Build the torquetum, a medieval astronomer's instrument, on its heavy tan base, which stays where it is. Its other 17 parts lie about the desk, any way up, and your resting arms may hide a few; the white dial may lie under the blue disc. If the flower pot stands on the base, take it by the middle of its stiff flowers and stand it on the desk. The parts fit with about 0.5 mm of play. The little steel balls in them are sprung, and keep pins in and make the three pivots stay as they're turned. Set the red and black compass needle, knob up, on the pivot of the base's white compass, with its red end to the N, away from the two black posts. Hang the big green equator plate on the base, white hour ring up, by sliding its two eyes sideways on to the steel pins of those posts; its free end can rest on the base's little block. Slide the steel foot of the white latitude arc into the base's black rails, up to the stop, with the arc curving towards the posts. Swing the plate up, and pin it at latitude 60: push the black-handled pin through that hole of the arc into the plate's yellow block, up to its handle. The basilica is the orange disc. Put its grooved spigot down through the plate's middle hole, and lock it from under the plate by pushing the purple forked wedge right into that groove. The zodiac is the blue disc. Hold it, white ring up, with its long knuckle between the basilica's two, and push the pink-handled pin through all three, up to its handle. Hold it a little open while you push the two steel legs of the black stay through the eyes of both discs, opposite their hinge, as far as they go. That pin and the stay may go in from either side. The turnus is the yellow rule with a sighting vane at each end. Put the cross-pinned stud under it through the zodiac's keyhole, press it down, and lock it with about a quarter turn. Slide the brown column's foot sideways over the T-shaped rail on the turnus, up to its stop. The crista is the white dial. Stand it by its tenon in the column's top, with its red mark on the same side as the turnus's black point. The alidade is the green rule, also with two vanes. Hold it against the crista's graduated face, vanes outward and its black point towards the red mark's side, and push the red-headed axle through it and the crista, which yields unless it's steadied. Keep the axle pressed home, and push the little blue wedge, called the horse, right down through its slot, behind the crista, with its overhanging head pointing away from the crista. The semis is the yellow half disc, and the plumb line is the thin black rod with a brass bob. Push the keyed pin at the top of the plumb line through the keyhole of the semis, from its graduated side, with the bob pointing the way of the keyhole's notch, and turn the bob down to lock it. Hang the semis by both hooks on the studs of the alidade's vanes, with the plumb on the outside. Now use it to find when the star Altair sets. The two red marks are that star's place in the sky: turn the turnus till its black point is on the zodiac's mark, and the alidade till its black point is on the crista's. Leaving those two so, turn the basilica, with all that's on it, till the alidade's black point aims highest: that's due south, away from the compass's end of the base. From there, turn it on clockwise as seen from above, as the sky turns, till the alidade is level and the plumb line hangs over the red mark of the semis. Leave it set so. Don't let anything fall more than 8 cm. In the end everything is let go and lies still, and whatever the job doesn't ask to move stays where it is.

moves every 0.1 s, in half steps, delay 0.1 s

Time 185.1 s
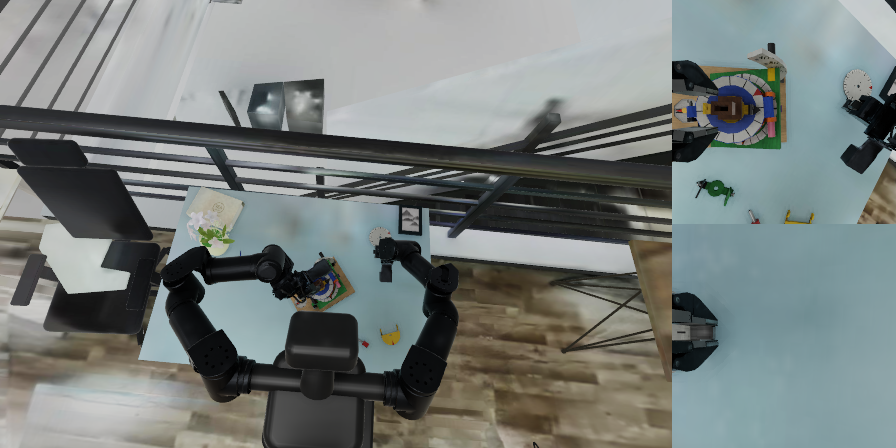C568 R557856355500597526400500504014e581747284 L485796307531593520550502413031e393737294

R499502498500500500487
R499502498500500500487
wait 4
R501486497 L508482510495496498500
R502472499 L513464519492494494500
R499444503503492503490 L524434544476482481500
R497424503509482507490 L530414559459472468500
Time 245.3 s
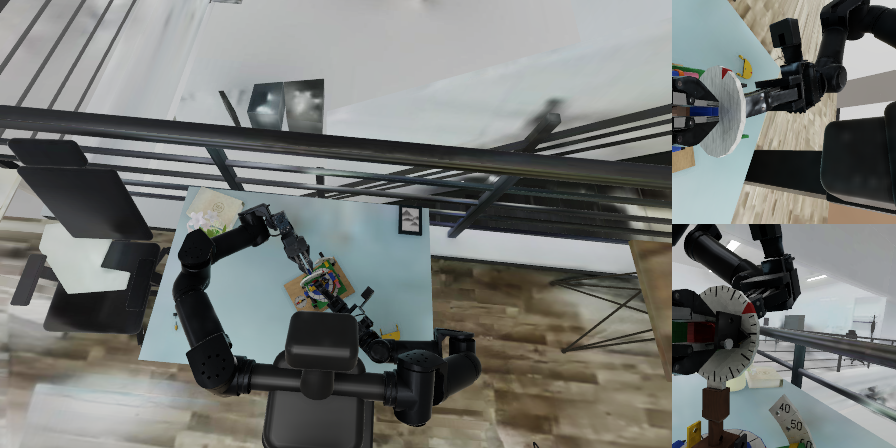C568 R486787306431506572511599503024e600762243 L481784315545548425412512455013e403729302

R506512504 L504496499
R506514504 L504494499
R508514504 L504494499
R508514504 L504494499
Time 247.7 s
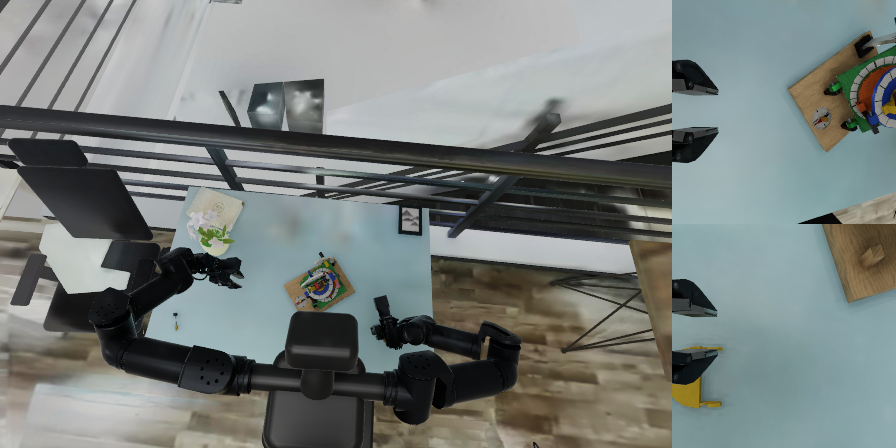C568 R549842270492599512597505524032e617738241 L407821312544588485491487401032e363717258

R524520489497502492500 L392542454509482526500
R514510497 L391538452509484526500
R508504499 L389534451509486526500
R508504499 L390530448509486526500
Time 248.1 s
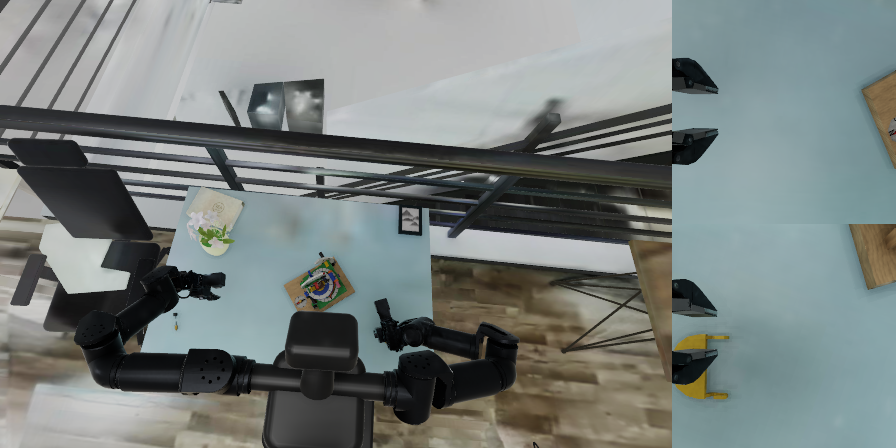C568 R552846268496599511597501525032e617739241 L382830304526597496505495400034e361716246

R509504501 L388528449510488528500
R509504501 L386528447510490528500e498480475
R509504501 L388526449510492528500e500480487
R511504500 L384526444508492529500
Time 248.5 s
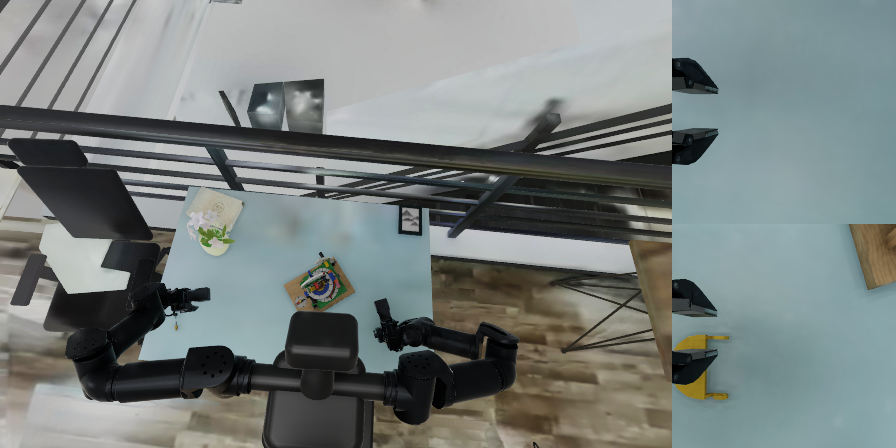C568 R552846268496599511597501525032e617739241 L358836295505600506513506401034e360714238

R511504500 L402526452507494525500
R508502499 L420528461505496520500
R506502500 L451526477504498511500
R506502500 L469522485503500508500
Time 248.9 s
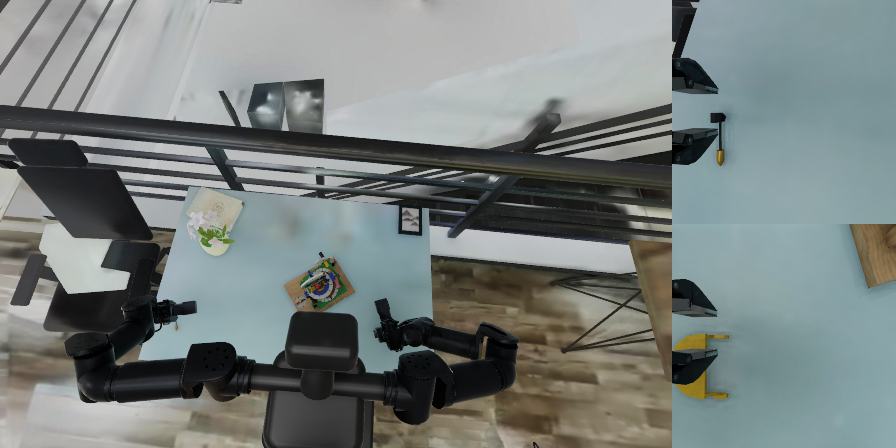C568 R552846268496599511597501525032e617739241 L338841287487598512514514402034e360713237

R506502500 L492512496
R506502500 L504504499
R506502500 L510502503
R506502500 L510502503
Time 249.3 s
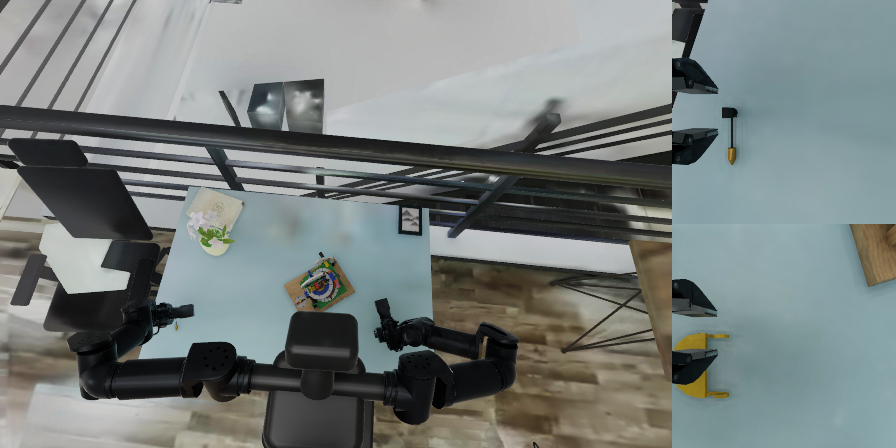C568 R552846268496599511597501524032e617739241 L335843285484598512514515402034e360714239

R504502499 L510502503
L510502503
L510502503
L508500504
L505500502
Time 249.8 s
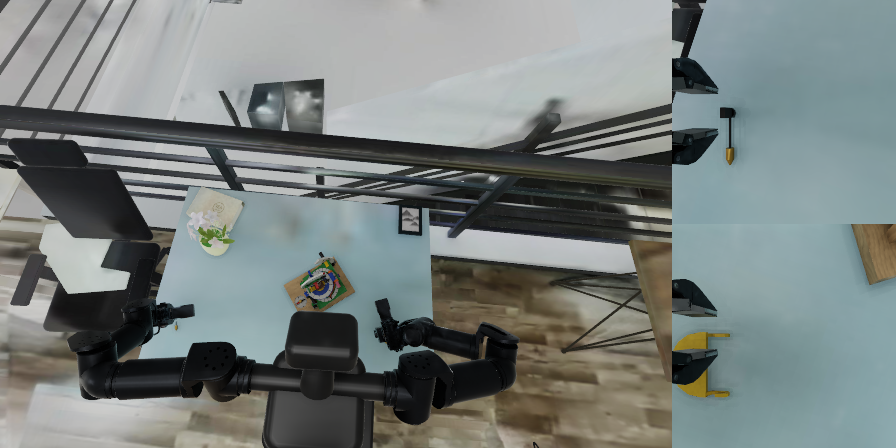C568 R552846268497599510597501524032e617739241 L336843285484598513514515402034e360714239

hold
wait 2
R501516502
R501532504
R496540501
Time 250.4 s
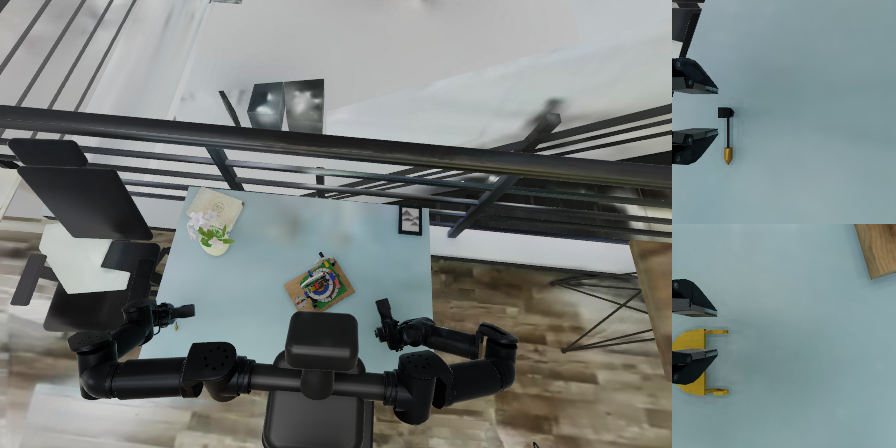C568 R553848268498599511597500523032e616740241 L336843285485598513514515402034e360714239

R494542502
R494536502
R496528501
R496514499498500501468
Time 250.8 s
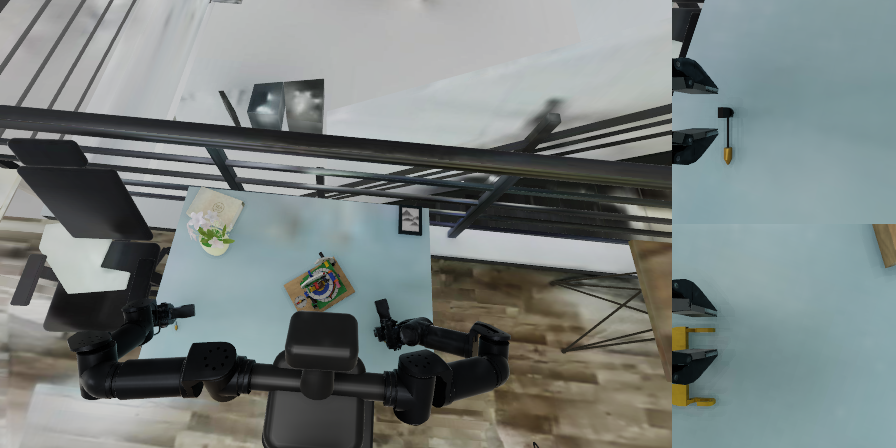C568 R553855269498599511597500523032e614744243 L336843285485598513514515402034e360714239

R496504499498500501468
R494500502500498500479
R496500501
R497500503
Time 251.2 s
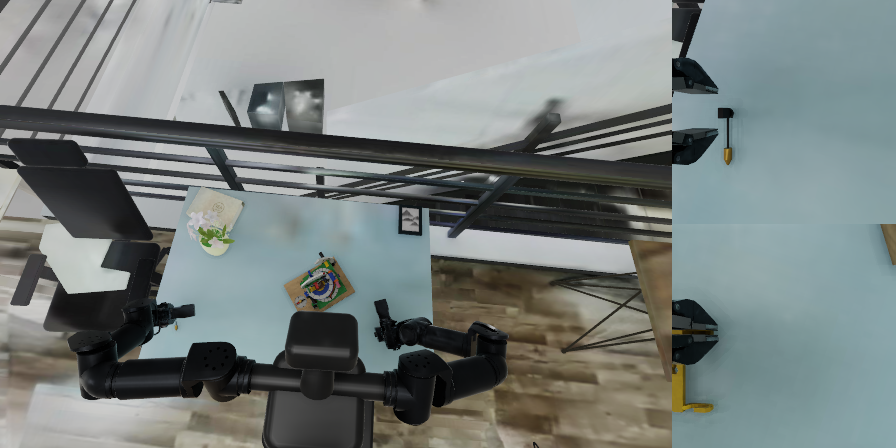C568 R553857268498600510597500523004e613745243 L336843285485598513514515402034e360714239

R497500503
R497500503
R497500503
R497500503
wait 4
L498508501500500494500
L496518501502500487500
L489524498501500485500
L487528492500502483500
